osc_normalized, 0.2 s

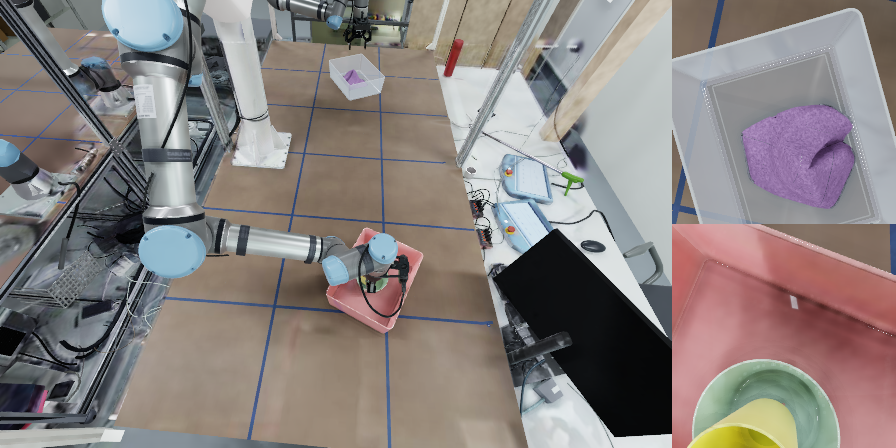R 526 -709 85, 0 15 -99, -2 -99 -15, 4. L 441 682 210, 0 0 -100, -98 -21 1, 88. Camera 412 -1124 1016, -1 57 -82, 100 6 3

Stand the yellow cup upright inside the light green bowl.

[0.002, 0.003, -0.002, 0.000, 0.000, 0.000, 0.31, 0.000, 0.000, 0.000, 0.000, 0.000, 0.000, -0.99]
